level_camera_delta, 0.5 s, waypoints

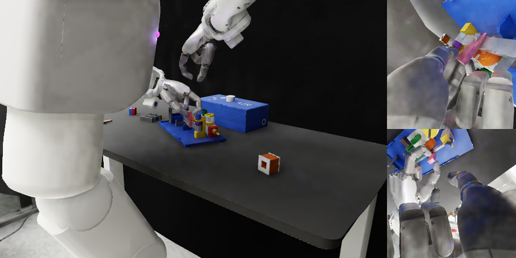R 7 145 986, 5 98 17, 64 10 -76, 27, tips -42 -81 195, -38 -115 195, -19 -80 97, 0 -82 92, 20 -87 81. L -10 268 1031, 33 66 -68, 89 2 45, 19, tips -41 86 194, -39 111 194, -17 78 100, 1 80 93, 21 82 84. Camera 347, 0 30 95, 100 0 0

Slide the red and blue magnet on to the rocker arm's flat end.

R500500500500500500502t500500500i500500500m500500500l500500500 L495476512500501499504t500500500i500500500r500500500
